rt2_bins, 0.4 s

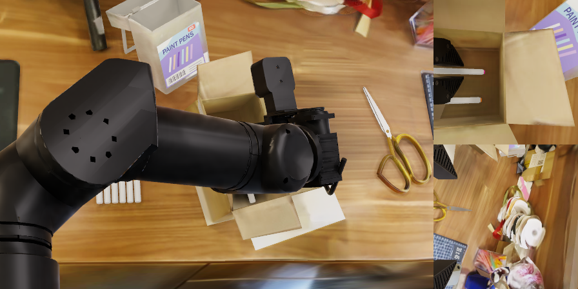R 374 -461 270, 76 27 -59, 35 -93 3, 108. L 446 -52 30, 26 28 -93, 19 -95 -23, 15. Camera 146 193 863, 34 -26 -90, -10 -96 25

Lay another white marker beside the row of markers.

0 128 128 128 128 128 128 0 128 130 121 128 128 128 222
